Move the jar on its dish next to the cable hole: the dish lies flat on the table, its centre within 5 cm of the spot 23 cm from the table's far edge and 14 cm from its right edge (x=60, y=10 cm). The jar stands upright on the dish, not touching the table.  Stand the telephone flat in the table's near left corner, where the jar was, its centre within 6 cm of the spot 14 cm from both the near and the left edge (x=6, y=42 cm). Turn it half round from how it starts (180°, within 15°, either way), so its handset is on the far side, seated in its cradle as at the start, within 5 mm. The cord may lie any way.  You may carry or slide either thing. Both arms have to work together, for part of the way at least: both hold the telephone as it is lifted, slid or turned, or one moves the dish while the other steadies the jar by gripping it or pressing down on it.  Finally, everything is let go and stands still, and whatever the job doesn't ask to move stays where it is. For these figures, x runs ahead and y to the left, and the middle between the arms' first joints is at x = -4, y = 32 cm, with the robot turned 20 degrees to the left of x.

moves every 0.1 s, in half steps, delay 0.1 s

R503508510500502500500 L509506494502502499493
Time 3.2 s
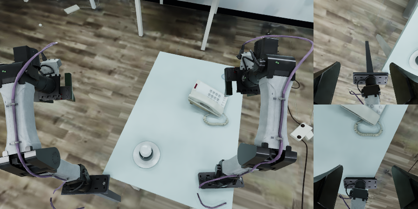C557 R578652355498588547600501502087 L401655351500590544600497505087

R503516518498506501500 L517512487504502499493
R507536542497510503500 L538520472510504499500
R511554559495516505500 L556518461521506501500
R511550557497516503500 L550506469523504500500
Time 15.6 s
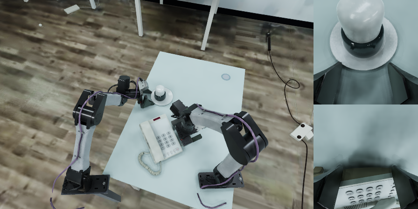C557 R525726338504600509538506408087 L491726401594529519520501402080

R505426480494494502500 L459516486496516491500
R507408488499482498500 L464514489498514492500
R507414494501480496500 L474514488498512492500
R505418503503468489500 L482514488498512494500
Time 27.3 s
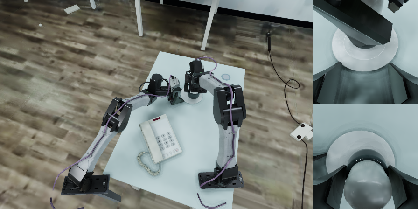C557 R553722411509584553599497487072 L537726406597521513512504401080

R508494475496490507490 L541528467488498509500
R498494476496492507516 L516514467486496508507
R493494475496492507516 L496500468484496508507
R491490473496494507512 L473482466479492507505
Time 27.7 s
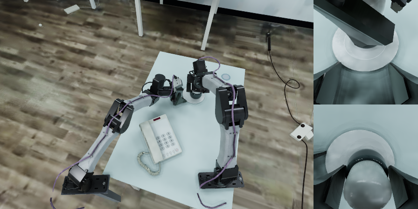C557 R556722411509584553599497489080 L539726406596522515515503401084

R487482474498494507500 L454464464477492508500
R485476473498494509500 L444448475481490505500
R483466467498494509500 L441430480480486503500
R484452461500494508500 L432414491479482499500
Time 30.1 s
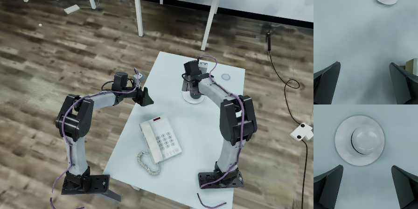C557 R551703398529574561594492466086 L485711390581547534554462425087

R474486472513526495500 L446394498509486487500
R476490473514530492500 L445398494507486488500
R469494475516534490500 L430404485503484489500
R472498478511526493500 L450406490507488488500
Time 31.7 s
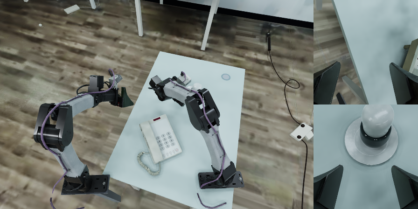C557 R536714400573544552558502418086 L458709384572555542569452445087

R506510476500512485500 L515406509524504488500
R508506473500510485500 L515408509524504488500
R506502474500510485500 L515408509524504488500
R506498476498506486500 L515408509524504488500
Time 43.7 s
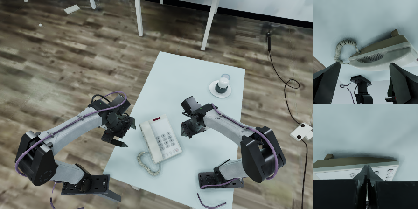C557 R530716338494599515536516408000 L464704329513599503536492593087

R503504487
R503504489
R505504488
R505504488
R505504488
R505504488
R505504488
R505504488
R504502491
R502500493
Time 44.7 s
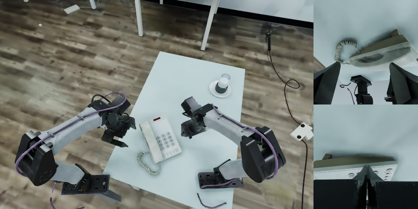C557 R530716337494599513536515408000 L464704329513599503536492593087

R501500496
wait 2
R499502498 L500508500
R499506498 L502514499
R499518496 L502534499
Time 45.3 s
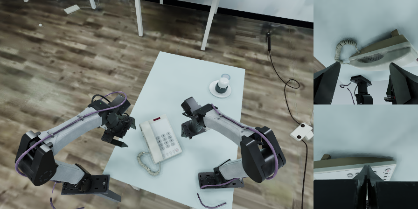C557 R531716336494599513536514408000 L464704329513599503536492593087

R497530497 L504554501
R492540500 L504576501
R486544510 L510588506
R479538514505500505500 L518580512507502494500
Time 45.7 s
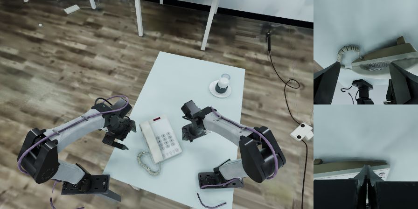C557 R531720333496599510537511408000 L464711327511599500536496593087

R475534517505500505500 L523570519509502494500
R468520512505502505500 L529548525511504493500
R465512509505504505500 L534536526509504494500
R462508497503508505500 L530522529507502494500
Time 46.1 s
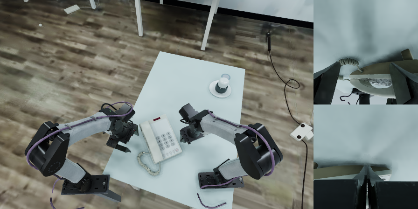C557 R529724332495599510537511408000 L466721328511599500538496593087

R462510489502514506500 L527512534505500495500
R459510478500512506500 L527500547502498493500
R449508462498506509500 L524496554502496491500
R437502454497492511500 L523496556498494492500
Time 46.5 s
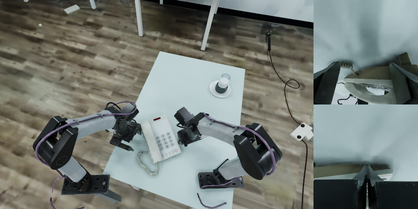C557 R526726330498599512533512406000 L468724331509600499538498592087

R427498451498482515500 L528496559497496488500
R420496453496476516500 L535494557497500488500
R417496459496474516500 L536494553495502487500
R414496471498476515500 L534494543495512487500
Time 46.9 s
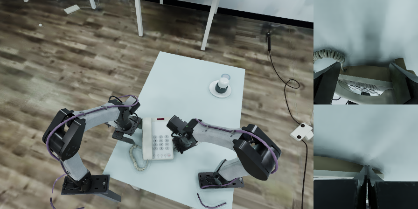C557 R520726320498599510543510410000 L470724340507600497533500594086

R409494482500478515500 L528496538493518489500
R401490499502482516500 L523496531493530489500
R395486511505484517500 L516496529495538489500
R393486519505488519500 L508496525495544489500
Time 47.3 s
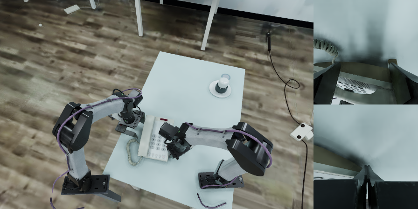C557 R513728314499600505554505416000 L473724347507600495539502592086

R391484526507490519500 L503498520494548491500
R389484533507492521500 L503500518494550491500
R388484537509494520500 L500500516492552492500
R391484541509496520500 L497502513490552494500
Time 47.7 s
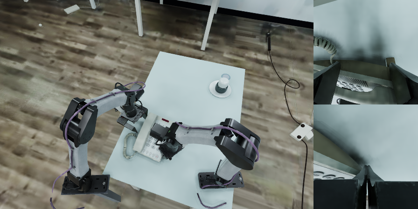C557 R505728313498600503560503420000 L474723354508600495556500583086

R391486543509496520500 L497504511490552494500
R395486548511498518500 L496504509489552497500
R397488549511500518500 L498504509489552497500
R402488552510502516500 L498504509487552497500
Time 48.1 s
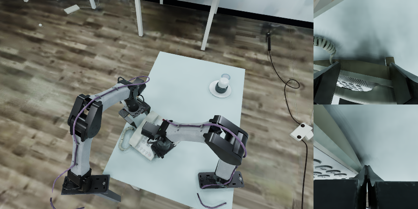C557 R495727314496600501563503422000 L475723360507600494573499568086

R406490553512502515500 L498506507487550497500
R411490554512504513500 L497506503487550499500
R417492555511504512500 L496504501487550499500
R427484546511502512500 L500504494485550500500
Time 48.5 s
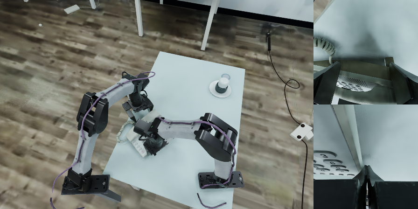C557 R486726317494600501563504423000 L477723366506600492586499550087

R437476537513500511500 L503506487486550502500
R458456521513498511500 L510508468486550502500
R473438507513498509500 L519508454486552502500
R492422502512498507500 L525508438486550502500
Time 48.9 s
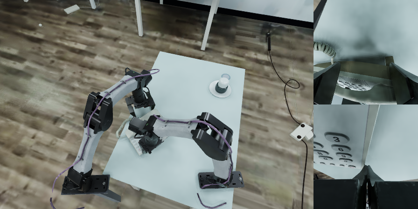C557 R481723318491600501564506424000 L478722369504600492594499533087

R513404495510498506500 L529510427484550502500
R520406497509498504500 L522512424482542503500
R537416499508500500540 L519512421481542505500
R551428497507500496540 L516512419481542505500
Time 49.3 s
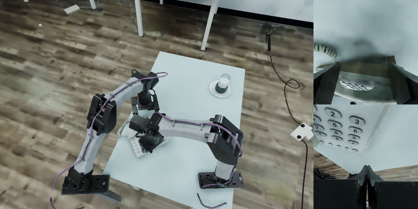C557 R482711315487599503565511425006 L483722366502600493599499515086

R551442499507500494540 L513512422480538503500
R568458499508500492540 L510512419480540503500
R582476499507498488540 L507512416480540503500
R588488498507498486526 L507510416480540503500
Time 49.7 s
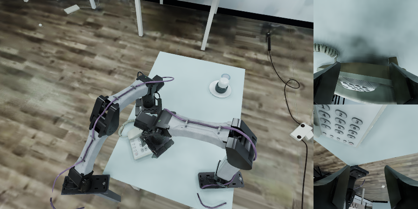C557 R489702312487599504565512425071 L486723361499600493600501501086

R596494502507498486507 L508504411480540503500
R599498506507498488500 L509498409482542503500
R600502505507498486500 L506494410482542503500
R500500500500500500500 L500500500500500500500
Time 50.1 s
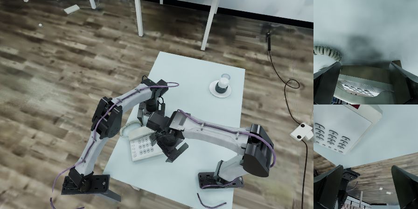C557 R503700310491599504565509424086 L488724357497600493599502490086

R500500500500500500500 L500500500500500500500
R489502507 L500498506
R494496510
R494496510 L493506498
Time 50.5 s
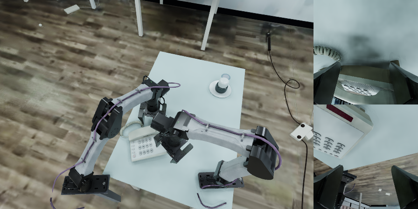C557 R506701309493600503565507424086 L489724357498600495599501488086

R494496510 L494506500
R494496510 L494502500
R494496510 L498498501500500500500
R494496508 L500498500
R494496508
R493496506
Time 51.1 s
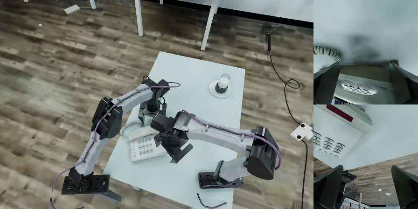C557 R506701309493600503565507424086 L490723357498600495599501488086

R493496506
R493496506 L497500497
R493496506 L497502497
R493496506
R493496506
R493496506
R493496506
R493496506
R495496503
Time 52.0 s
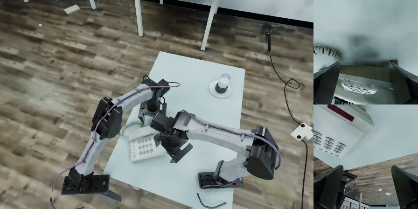C557 R505701310492600504565508424086 L490723357498600495599501488086

R497498503
R497496503
R499498502
R499498502
R499498502
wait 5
R493498506 L498502494496500501500
R486498508502500501500 L499502490494502502500
R475496515504498501500 L501502481490504503500
R464498522506498500500 L504502476486504502500
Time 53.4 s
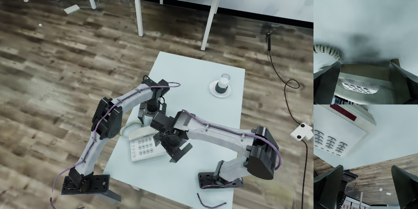C557 R505700310491599504565509424086 L489723356497600494599502488086

R471502522506498498500 L508502469485508500500
R486510518505498495500 L513498464485512498500
R523512509506498490500 L517498452485520498500
R551510505505496488500 L520498443485526498500
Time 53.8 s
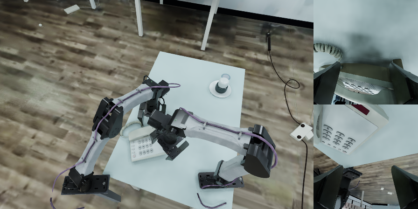C557 R501699312488599506565512425086 L488724356496600492599503488086

R578512505505496486500 L523498430485534498500
R600514503504496484500 L523500422485538500500
R609516505503494481500 L520500416485542500500
R611520506500494477500 L515496415485542500500
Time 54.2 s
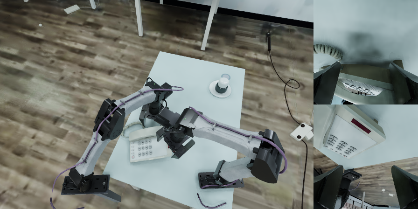C557 R509698315487599509563515424086 L491725352494599491598503478086

R613524514500492475500 L510488417487542499500
R614526518497490474500 L508482419489542499500
R586524507498488476500 L506478436491534496500
R583524508496488476500 L505478441491534496500
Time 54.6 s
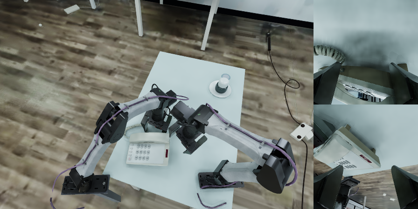C557 R522698320491599512562514423086 L492727343491599489593505463086

R586524513496488476500 L502474446493534496500
R579524511494490479500 L502472452495530495500
R582522514494490479500 L502474446495532495500
R585522515493486479500 L502474446495532495500
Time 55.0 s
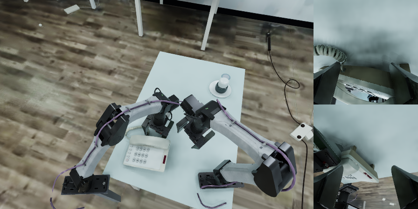C557 R531699326495599513563513423086 L492727339489599489588504454086

R577522511493488481500 L500474452495528495500
R580524514493488481500 L499474455495528495500
R581524518493486479500 L497474455497528495500
R570524515491488482500 L498474459497524495500
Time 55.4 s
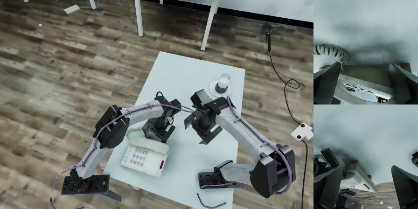C557 R541699331499599514564511424086 L492727334488599489584504446087

R571526521491488482500 L499474463497524495500
R569524528494486483500 L500474469497522495500
R571520533496490485500 L503474479497518497500
R563516535498488486500 L507472486497516497500
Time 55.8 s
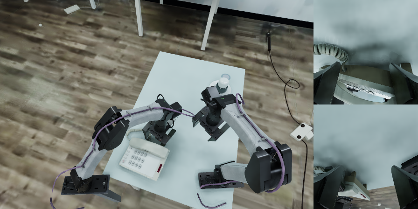C557 R552701335503599511565506424086 L492727331488599490580503440087

R544510528499488488500 L516470498497514497500
R531508525499488488500 L526468512497512497500
R521506517499490490500 L536468526499510496500
R516506512497494490500 L538478536499506496500
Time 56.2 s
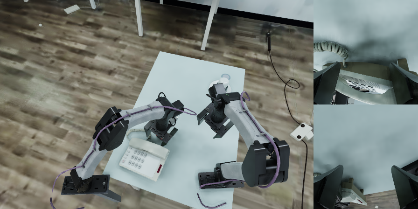C557 R558703338505599511567505426086 L495723333490599491578502437087

R513506511498496492500 L532472537501504496500
R513506509498496492500 L530462538505502495500
R512506507498498492500 L517466527
R510506508498498492500 L511466526507500494500
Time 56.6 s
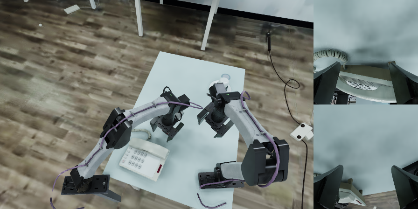C557 R558703338506599512568505427086 L503719339494600494577501436087

R510506508498498492500 L504472524507498496500
R510506508498498492500 L509474529509498494500
R510506508498498492500 L511476526509498494500
R510506508498498492500 L509482527509496494500
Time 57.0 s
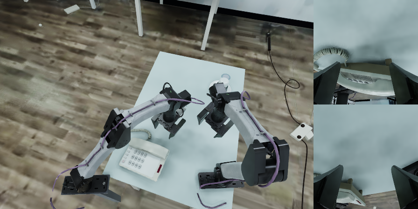C557 R558703338506599512568505427086 L505715341498600497577500437087

R510506508498498492500 L507488525507496496500
R510506506498498492500 L509488527509496496500
R507502504 L509486529509496494500
L506490523509496496500
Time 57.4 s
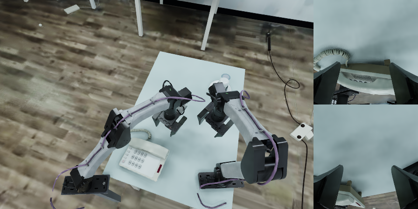C557 R559703339508599511568502427086 L506713343500600499578500437087

L508492523507496496500
L511492526509496496500
L510492524509496494500
L507494521507496496500
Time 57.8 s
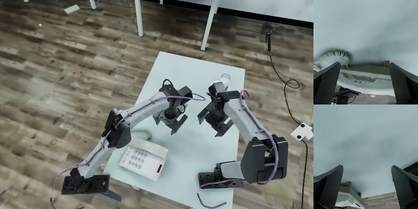C557 R560703339509599511568502427086 L507712344501600502578500437087

L505496517505496497500
L505496517505496497500
L505498517505496497500
L505498517505496497500
L505498517505496497500
L505498517505496497500
L505498517505496497500
L504498515505496497500
L505498513
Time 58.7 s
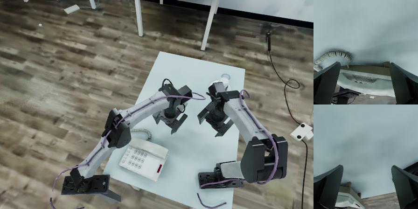C557 R560703340509599511568502427086 L507711345501600503578501438087

L508498508
L510498508
L510498506
L510498506
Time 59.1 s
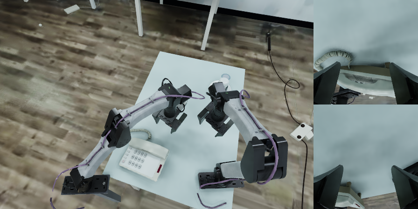C557 R560703340509599511568502427086 L507711346501600503579501439087

L507500504
L507500504
L507500504
L509500504
L509500504
L507500504
L507500504
L507500504
L507500504
L507500504
L507500504
L507500504
L507500504
L507500504
L507500504
L507500504
L507500504
L507500504
L505500503
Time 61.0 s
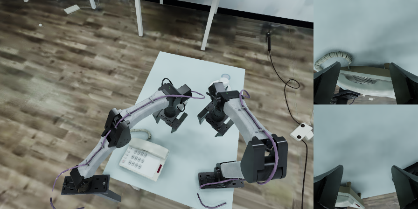C557 R560703340510599511568502427086 L507711346502600504579501439087

done
